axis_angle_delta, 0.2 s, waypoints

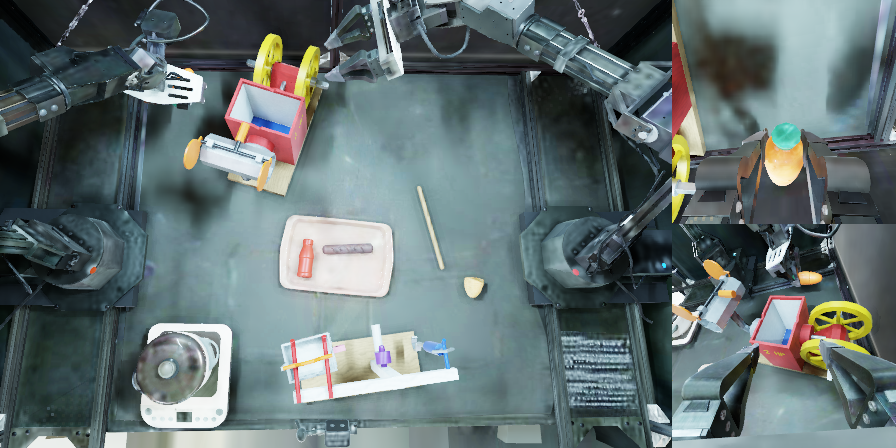R 295 14 236, -13 90 -41, 97 3 -26, 62. L 296 302 103, 35 -6 -93, 16 99 0, 24. Camera -122 33 850, 22 -4 -97, -1 -100 4

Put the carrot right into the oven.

right position: 0.0 0.0 0.1; rotation: -0.85 0.14 -0.51 0.8; gripper: 6.2
left position: -2.2 -0.2 1.8; rotation: -0.07 -0.03 -1.00 18.1; gripper: 0.0
